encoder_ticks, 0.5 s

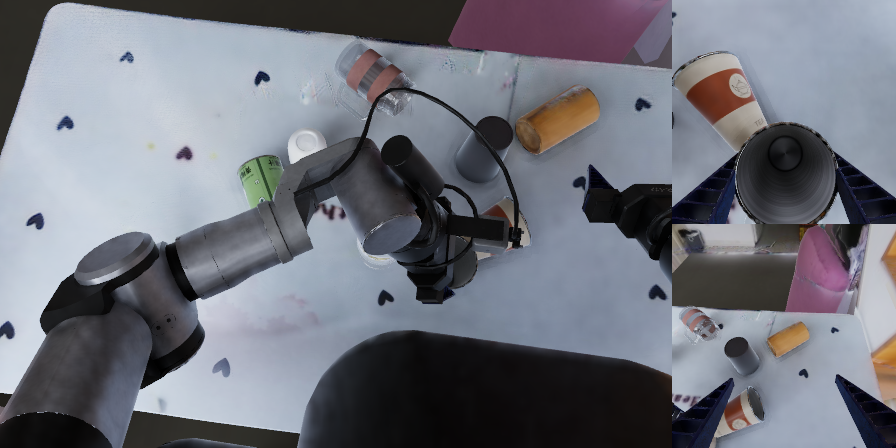R joints -9 -23 -15 -137 -30 85 -86, 439 -280 269, 82 11 -57, 13 -99 -1, 103. L joints -52 19 -49 -82 59 68 124, 346 -104 83, -1 -53 -85, -100 1 1, 80. Camera 118 38 911, 31 4 -95, 13 -99 0
1943,1789,1877,484,1708,3010,1073,103,1462,2261,1493,1116,2715,2821,3459,80

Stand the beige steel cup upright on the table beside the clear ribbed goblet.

1943,1789,1877,484,1708,3010,1073,103,1452,2255,1496,1138,2723,2818,3473,39
